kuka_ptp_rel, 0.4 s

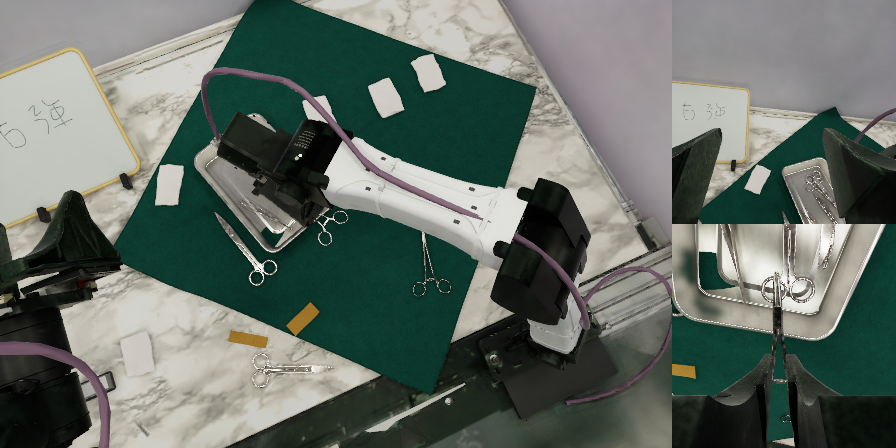R joints 39 121 105 -60 3 8, 340 -36 89, 21 10 -97, 50 -86 2, 13. L joints -19 56 50 13 -14 -12, 358 222 372, 99 -8 12, -10 -97 24, 88. Camera 155 -2 774, 21 -9 -97, -40 -91 0

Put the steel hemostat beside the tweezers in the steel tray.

R: PTP_REL {A1 -0.60, A2 12.15, A3 18.69, A4 -5.29, A5 -0.53, A6 -2.67}
R: GRIP(0.0)
